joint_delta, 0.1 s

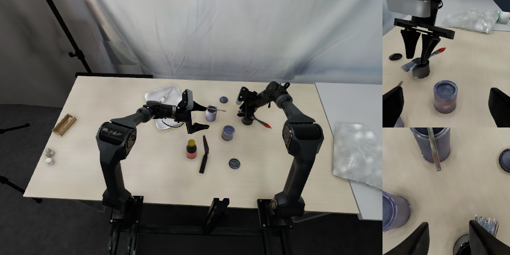R joints 3 121 -91 30 59 -82, 450 -188 109, 15 42 -89, 94 -34 0, 38. L joints -17 111 -68 89 -63 -54, 352 -7 186, 11 -96 -27, -99 -12 1, 87. Camera -148 30 931, 52 2 -86, 4 -100 0

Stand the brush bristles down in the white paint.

R472470537440475554501 L500500500500500500501
